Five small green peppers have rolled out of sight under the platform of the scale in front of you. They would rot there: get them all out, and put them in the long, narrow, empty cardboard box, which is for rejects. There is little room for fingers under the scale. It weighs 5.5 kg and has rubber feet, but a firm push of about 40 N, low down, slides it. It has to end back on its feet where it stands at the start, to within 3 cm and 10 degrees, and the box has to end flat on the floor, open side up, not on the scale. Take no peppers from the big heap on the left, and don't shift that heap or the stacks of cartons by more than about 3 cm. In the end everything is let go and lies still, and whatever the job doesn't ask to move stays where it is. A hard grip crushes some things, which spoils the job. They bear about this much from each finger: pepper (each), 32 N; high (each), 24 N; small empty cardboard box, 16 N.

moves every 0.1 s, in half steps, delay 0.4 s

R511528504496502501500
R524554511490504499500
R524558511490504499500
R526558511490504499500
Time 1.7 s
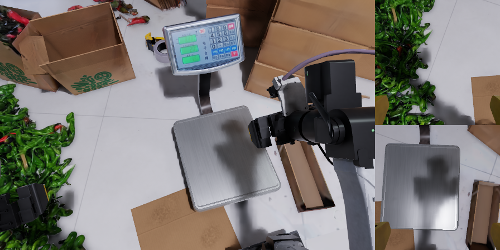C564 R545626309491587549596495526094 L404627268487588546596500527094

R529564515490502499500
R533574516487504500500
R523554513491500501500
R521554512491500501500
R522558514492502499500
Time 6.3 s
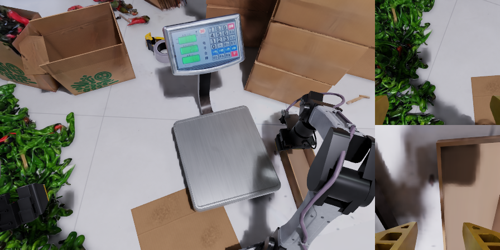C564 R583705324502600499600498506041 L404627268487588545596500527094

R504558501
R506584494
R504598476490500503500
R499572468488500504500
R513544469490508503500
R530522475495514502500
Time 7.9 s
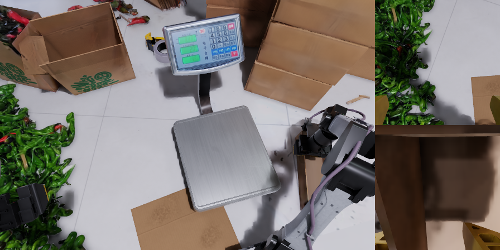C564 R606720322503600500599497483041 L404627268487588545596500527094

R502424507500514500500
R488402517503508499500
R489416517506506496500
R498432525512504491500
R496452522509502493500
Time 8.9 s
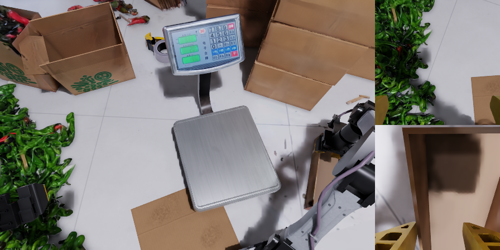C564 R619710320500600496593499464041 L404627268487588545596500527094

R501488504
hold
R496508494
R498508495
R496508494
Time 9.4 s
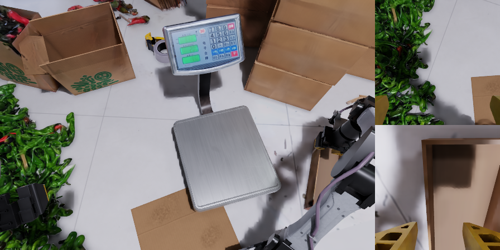C564 R618706322502600499593498464041 L404627268487588545596500527094

R496508494
R496508494
R496508494
R496506494
R498506495
R499504497
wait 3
R484500503506500508500 L521520514503500492500
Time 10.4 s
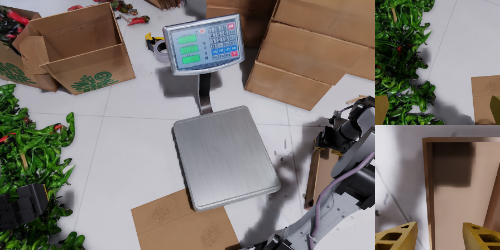C564 R618706321502600498593498464041 L404627268487588545596500527094

R466498507511500517500 L540538525504500484500
R460494511514500520500 L551540529505500480500
R455484520520500522500 L561532532511498481500
R451478525524502523500 L566528536516498480500
R446478525525502526500 L573534539515498476500
R456480522522502521500 L561522532512498479500
R451482523522500523500 L561526532510496478500
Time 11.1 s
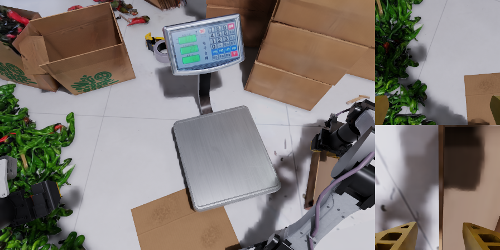C564 R613708320495600499593505464041 L408635271494590544596493527094

R447480523521500525500 L562528535512496479500
R442480526524502528500 L572536536513496475500
R453480526522502523500 L558524527512496479500
R451478525522502523500 L560522528511496476500
R448478526523502525500 L563526533513498475500
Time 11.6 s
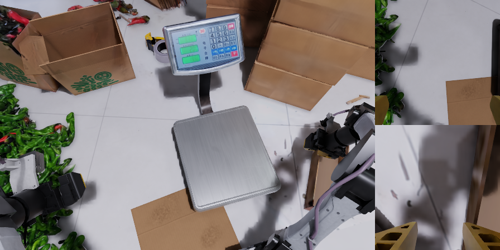C564 R605706321482598509591520464041 L418645278504588548594481527094

R440476525524500528500 L571534538512498472500
R451478523521500525500 L560524528509498476500
R450476522521502525500 L560524528509498476500
R448476526523502525500 L563528533511498474500
R441474523524502528500 L573538535510498472500
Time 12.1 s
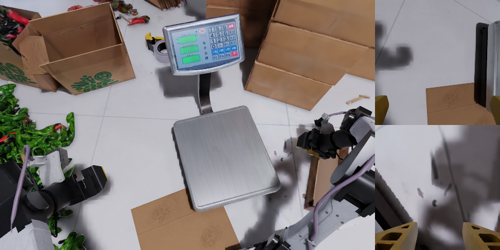C564 R597705323469593518587536466041 L428655285515584552591468527094

R450476522521500525500 L561524524507498475500
R451476523520502526500 L560524523508498473500
R450476527522502527500 L561528530509498474500
R446476527523502530500 L573540533507500469500
R453476524520500526500 L562532522502498471500
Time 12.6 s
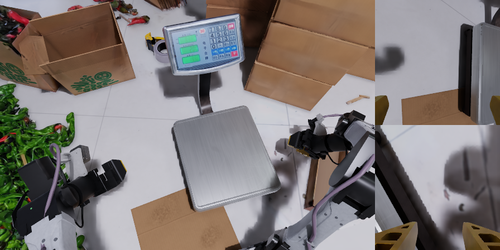C564 R588705325457586527581550470041 L438664291525579556585455526094

R457476525520500526500 L560538522500498470500
R458480529522502527500 L560544528503498469500
R452484532523502532500 L570552531501500467500
R456486522515500529500 L560544517496500469500
R459490526514500531512 L560542517496500469500
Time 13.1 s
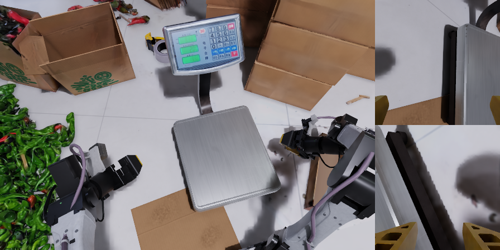C564 R580704328447577536574563474041 L448672298534572561579443523094

R460500528516500531512 L561542524502500471500
R458508529517500536507 L571554528501500468500
R458514517509500535500 L561548513494500470500
R461516520508500537513 L557548514492500469500
R465514528511500536513 L556544527498500470500
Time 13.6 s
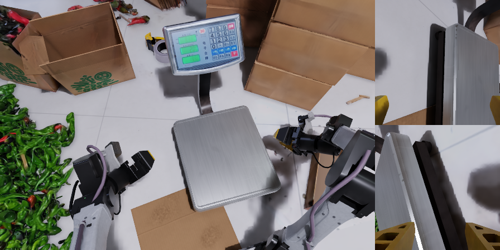C564 R575701333440566545566573483049 L458681305543563565570432520094

R463518533512498538507 L565554532499500468500
R467514522507498534500 L555550513492500469500
R472512526509498535507 L544550520490500469491
R476510536513500534507 L535544540496500469491
R476516538512498538500 L537548551499502468495
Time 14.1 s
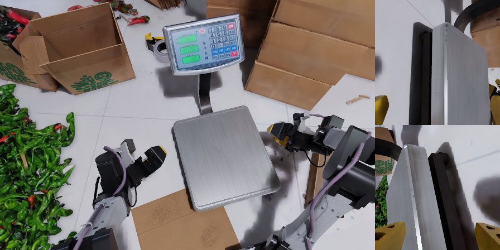C564 R571704339432552552556582492065 L468690313551552569560421515094

R473514527504498537500 L531532549499502472500
R480506514500498530500 L520514552501504475487
R488496509499498521500 L511504553503504480487
R491498501498496516500 L509502552506504483493
R493502502498496512500 L508502543505504485500
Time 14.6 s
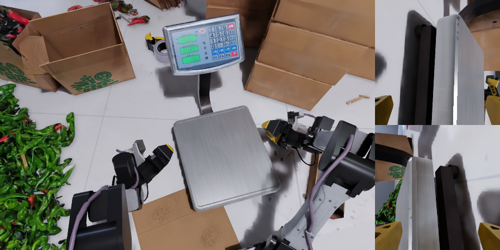C564 R567708345426537557544590500071 L474703319558543569546413516086

R493502502500496511500 L506500536505504487500
R496502505501496509500 L506498532504504489500
R496502505502498507500 L504496531505504491500
R497500503 L504496529505504491500
L503496529505502491500
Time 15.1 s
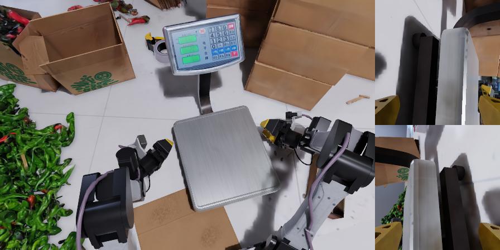C564 R566707346424531557537593499071 L475707326562536570536408516073

L503496529505502491500
L502496524505502493500
L503492520504504495500
L503490516505504498500
L503488516505504498500
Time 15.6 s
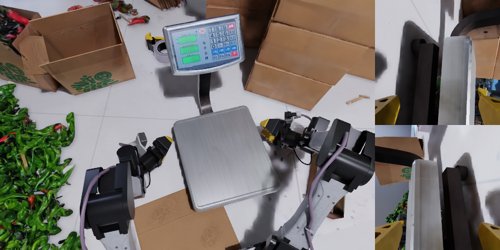C564 R565708347422528556534594500071 L475709330564533570531406515073

L502490513
L502492513
L503494510
L501498504
hold
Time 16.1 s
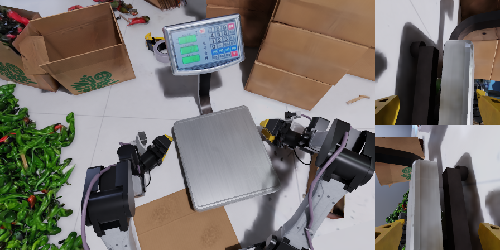C564 R565708347422528556534594500071 L475709331564531570530406515073

hold
hold
hold
hold
R474496501498492499500 L527496495501506503500
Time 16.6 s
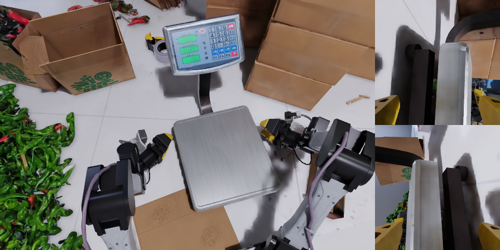C564 R565708347422528556534594500071 L476708333566530569529405513073

R446490502500486500500 L555494490502512501500
R428484504501480498500 L577490487502518501500
R428480506503480497500 L584490485499520502500
R457480506505488498500 L557490489499514502500
R485478507506496502495 L528488493504506495494
R490478505505496510495 L508484501508502490494
R490480503500496517500 L505492498504500484500
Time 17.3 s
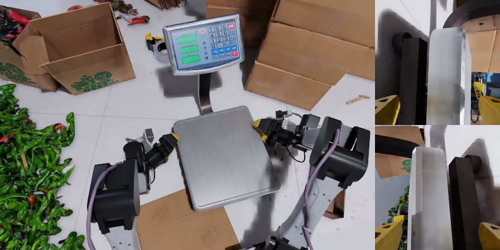C564 R556708347417528549533595500071 L483708332570529565530405511073

R490480499498496523500 L503510491494500481500
R490480499497496526490 L503510491495500479490
R491482497496496530490 L503508492495502479490
R487482493495496526460 L502510494493502485460
R487484489494494521460 L502508494491500490460
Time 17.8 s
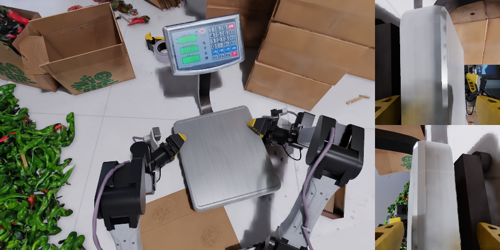C564 R554708348417528548533595502068 L489706332574522563526403504068

R491490490495496515460 L501496496498502495461
R493488491496496511461 L501490498499502497461
R495476496498496512461 L499480502501502498461
R497466501502496511490 L497468508504502499490
R500452506504496512490 L496456511508502501490
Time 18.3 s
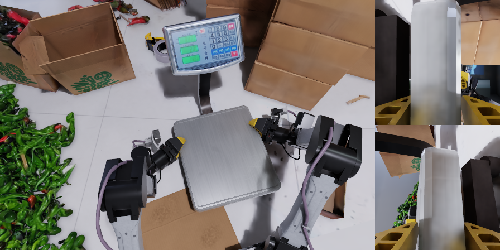C564 R554706349415520548525597503040 L489707331576516563518402504040

R503440510509496512490 L492442516512502502490
R504434512510496512490 L491436518513500505490
R505426515510496512490 L490430522517500506490
R505426515511494510490 L490428522519498507490
R505424517513494511490 L489426524520496505490
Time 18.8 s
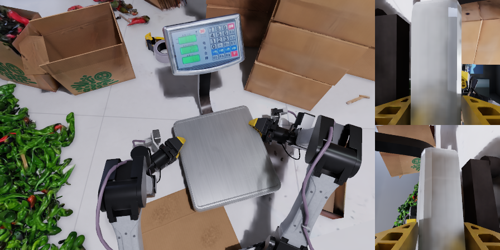C564 R554706349415520548524597503040 L489707331576516562517402505040

R507422517514494509490 L487424523521496506490
R507422517514494509490 L487424523521496506490
R507422517516494510490 L489424524521496506490
R505422517516494510490 L487424523521496506490
R505422517514494509490 L487424523521496506490
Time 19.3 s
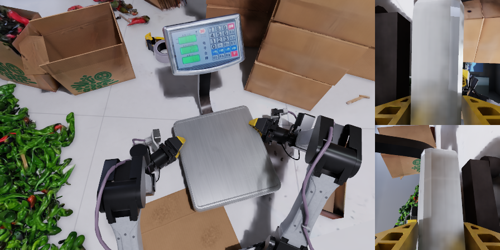C564 R554706349415519549523597503040 L489707331578517561517402507040

R505422517514492509490 L489424524521494506490
R505422517514492507490 L489424524521494506490
R507422517516492508490 L487426523521494506490
R505422517516492508490 L487426523521494506490
R505424515516492508490 L489426524521494506490
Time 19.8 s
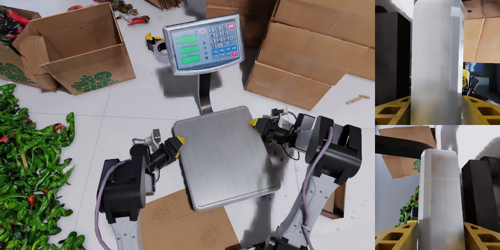C564 R554706349415519550523597502039 L489707331578518560517402507040

R508426513517492506490 L489426526521494506490
R509426512519494507490 L491426526521496506490
R509428510521494506490 L491428526521496506490
R508430507521494506490 L491428526523496506490
R508430507524492504490 L491428526523496506490
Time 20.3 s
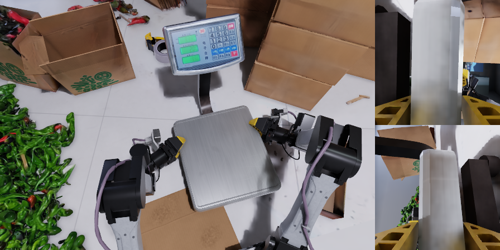C564 R554706349415520549522598499039 L489707331578518560517402508040

R508430507524492504490 L492428529523496506490
R507430509524492504490 L492428529523496506490
R506430508526492505490 L492430529525496507490
R507430509526492505490 L491430531525496507490
R506432508524492504490 L491430531525496507490
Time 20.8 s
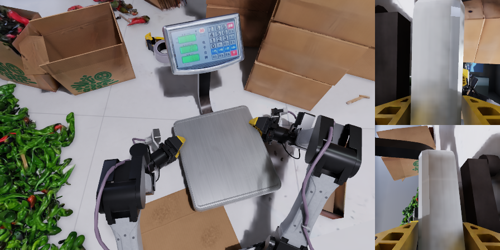C564 R554706350415520548521598497039 L489707331578518560517402509040

R504432508524492504490 L491430531525496507490
R504434508526492505490 L491432531525496507490
R504434506526492505490 L491432531525496507490
R504434506526492505490 L491432531525496507490
R504434506526492505490 L492432529525496507490
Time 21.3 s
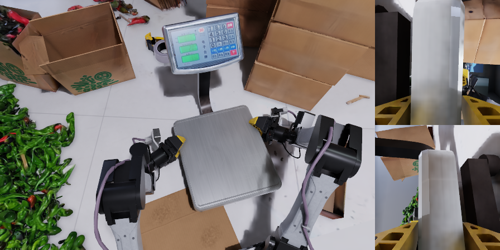C564 R554706350415521548521598496039 L489707331578519560516402510040

R504434506526492505490 L492434529525496507490
R504434506526492505490 L492432529525496507490
R504436506525492507490 L492434529525498507490
R504436506525492507490 L492434529527498508490
R501442503525492507490 L493432531528498506490
R500448500525492507490 L495430532528498506490
R499454496525492507490 L495430532525498507490
R500458489523492506490 L494430534527498508490
R498464487523490508490 L496430535529498508490
R497468484525490507490 L496430535531498509490
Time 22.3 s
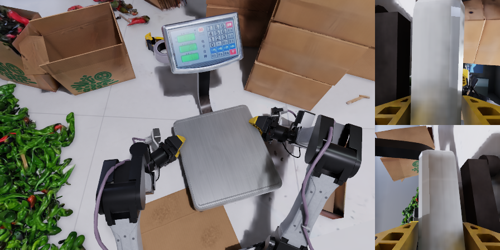C564 R554706351415521548522598496039 L489707332577519560516402511040

R497466484525490507490 L496430535531498509490
R498466482525490507490 L496430535531498509490
R498466482525490507490 L496430535531498509490
R498466482525490507490 L495430537529498508490
R497466484525490507490 L495432537529498508490
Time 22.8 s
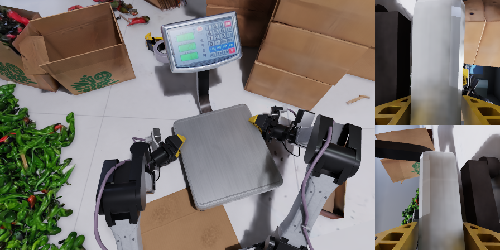C564 R554705351415521549522597496039 L489706332577520560516402512040

R497466484525490507490 L496432535529500508490
R496466482525490507490 L497436533528500506490
R496468482525490507490 L497438531526500505490
R496468482526488505490 L498442525524502504490
R497468480528488506490 L500446519521504501490
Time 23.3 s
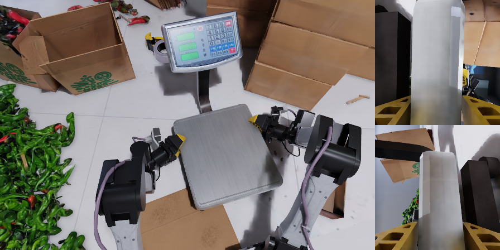C564 R554705351415521549522598495039 L489706332577520561516402512040

R498466482530488504490 L500446517521504501490
R496468482528488504490 L500446517521504501490
R497468480528488504490 L500446517521504501490
R496468482530488504490 L500448517519504500490
R487470476530488504490 L490454509519504500490
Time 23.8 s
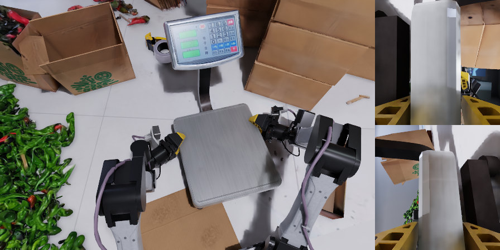C564 R554705352416521549521598493039 L489705334575520563518402510040

R476476472528488504490 L483462507519504500490
R461480467526486505490 L472470501519504500490
R447482464524484504490 L463478495517504500490
R437488463523482502490 L453488489515502499490
R423494460519480500490 L444498484511500498490
R414500456517482500490 L438510478508498496490
R406510449513482500490 L434520472506498496490
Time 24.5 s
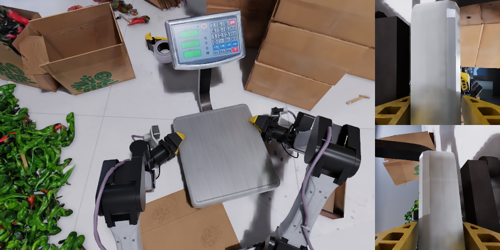C564 R553705351417519552520598496039 L488705334575519563520402506040

R409520446509484499490 L435530468502498494490
R413530446504486499490 L438542465498496495490
R418538443502488501490 L441552462494494494490
R420544444500488500490 L444558461492492493490
R423548443496490501490 L445560459489492494490
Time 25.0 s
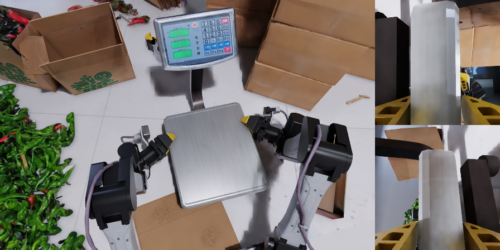C564 R544702350415515551519598504039 L479702333575514565521402498040

R419554441492492499490 L439562457485490495490
R416560438490492499490 L436566454485488495490
R416560438490492499490 L434568453485486495490
R422560440490492499490 L438566452483486494490
R425560441491492497490 L442566456484484492490
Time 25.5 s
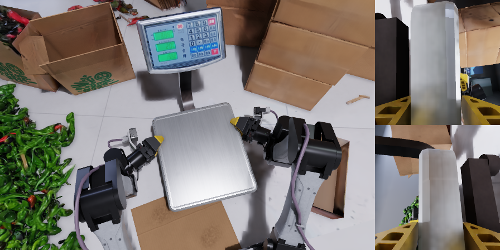C564 R533699348415512551519598510039 L468700331574509566520402491040

R429560443491492497490 L443566456484482492490
R429560443491490497490 L443568456484480492490
R431560443491488495490 L442566460484482492490
R434560442489486494490 L443564463484482492490
R433560438489484494490 L442564466484484492490
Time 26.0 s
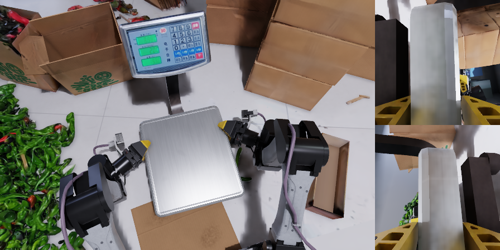C564 R522699344413512548519598510039 L457700327572508569520402490040

R432558435489482494490 L437562469484486492490
R428554434491482495490 L434558470486488493490
R429550432493482495490 L432552476489490496490
R430546435495480496490 L431544479492492497490
R433542433497478497490 L430538483494494498490
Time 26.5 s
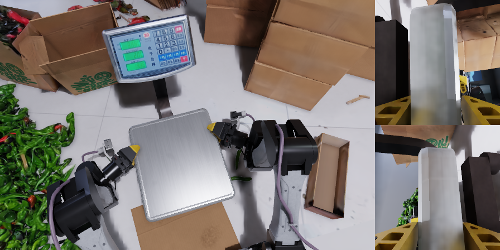C564 R512700343411514544519598509039 L448702323569507572519402492040

R433538433499478496490 L431534484496494499490
R432536435501476496490 L429530485
R430532435501476496490 L426524486
R428530434503474497490 L422520487
R426526433505472498490 L421514489505496504490
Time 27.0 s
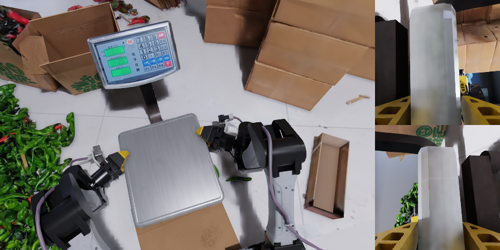C564 R502703339410518540521598504039 L438705319569509572516401497040

R426522433509470499490 L419508488507496505490
R420522433509472499490 L412508483509492505490
R412522430509470499490 L406510479511490506490
R412522430511470498490 L404512476513486507490
R421522431513470498490 L414512480516488508490
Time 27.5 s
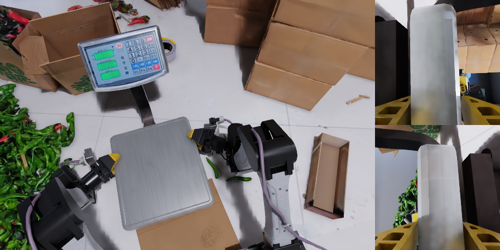C564 R494704337409521537522598500038 L429707318570510571514401501040

R433528433514472497490 L428520481516488504490
R446528436513474498490 L443518488518492502490
R458524445515476499490 L452514491519496500490
R454526445515476499490 L458516493518496498490
R454526443515474499490 L461516490516496497490
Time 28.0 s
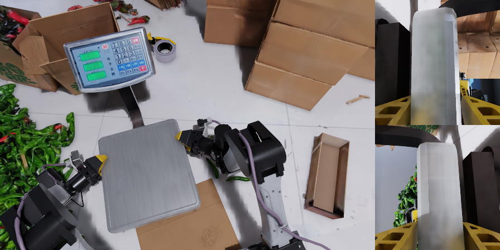C564 R482704334408522533522597498038 L418706316565514574516401505040

R458528447515474499490 L469516491514498497490
R460532441511474498490 L475518487510498495490
R459536436511474498490 L478522484508500494490
R459536436511474498490 L483524483509500493490
R463538436510472497490 L485524484508500494490
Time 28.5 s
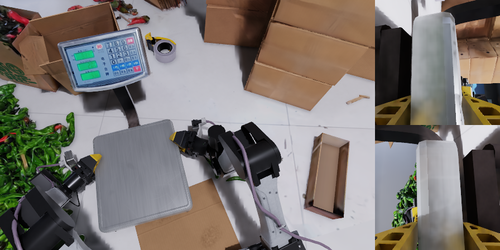C564 R478703334408521533523597500039 L413706318562513578519402501041

R463536438511472498490 L489522483507502492490
R463538436509472499490 L495522479505502493490
R463540436509472499490 L495524479506502494490
R500500500500500500490 L500500500500500500490
R500500500 L500500500
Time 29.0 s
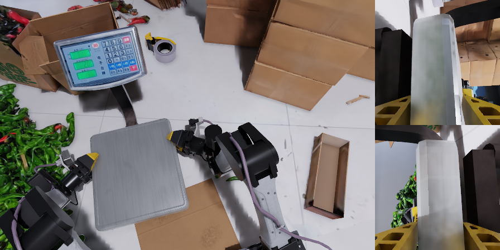C564 R476703335408522534523597500039 L411706319560512579519402500041

R498502495 L501500496
R496496494506498502490 L503496492506502502490
R496496494506498502490 L503496491506502502490
R496496494506498502490 L504496489506502500490
R496496494506498502490 L505496487506502500490
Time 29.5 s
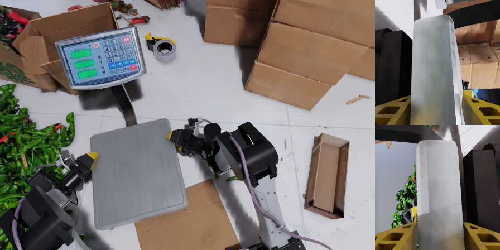C564 R475704336408523533524597498039 L410707319559514579519402503041

R496496494506500502490 L505496485
R496496494506500502490 L508496484504504501490
R496496494506500502490 L509496482504504501490
R496496494506500502490 L506496483506504502490
R495494496508500501490 L505496485508504501490
R493494495508500501490 L505496485508504501490
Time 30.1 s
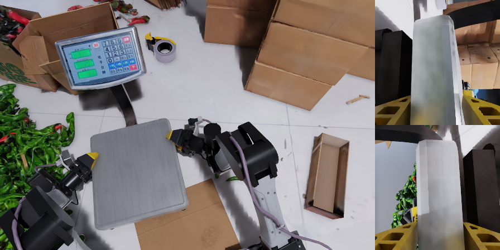C564 R475704336408523533524597498039 L410707319559514580519402503041

R493494495510500501490 L506498483508504501490
R493494495510500501490 L506498483508504501490
R495494496508500501490 L506498483508504501490
R493494495508500501490 L506498483508504501490
R493494495510500501490 L506498483508504501490
R493494495510500501490 L506498483508504501490
R493494495508500501490 L506498483508504501490
R493494495508500501490 L506498483508504501490
R493494495510500501490 L506498483508504501490
R498518493505502498490 L510520478501502496490
R503536492501504496490 L513538477496500494490
R505550491499506496490 L514552473490498492490
R505554491498506495490 L514556473490498492490
R508564490496506492490 L517566470487496489490
R510572491494508492490 L520572469485496488490
R512578490494508492490 L520578467482496485490
R512584490493510491490 L521584465480496484490
R514588490491510490490 L521588465478496484490
R514588490491510488490 L521590465479494482490
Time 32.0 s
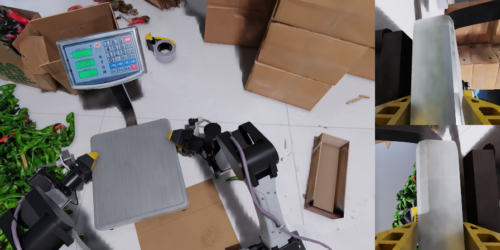C564 R475704336408523532523597496039 L411706319558515580520402504041

R514586490491510488490 L524590464479496482490
R516586491490512488490 L524590462478496479490
R516586491490512488490 L524590462478496479490
R516586491490512488490 L524590462478496479490
R516586491490512488490 L525590460478496479490
